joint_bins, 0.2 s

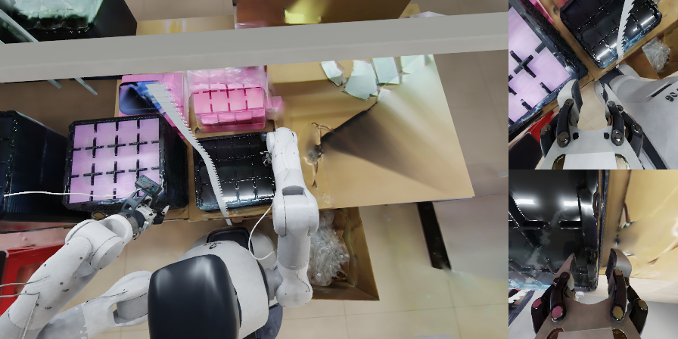R joints 47 -92 -95 -83 93 -7 58, 460 -236 101, -4 8 -100, 5 -100 -8, 54. L joints 70 39 -115 -130 -61 9 -64, 275 162 373, 43 -29 -85, -56 -83 0, 39. Camera 180 -138 1145, 24 -1 -97, -7 -100 0

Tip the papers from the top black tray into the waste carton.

133 128 128 128 128 128 133 115 128 128 128 128 128 128 128 80
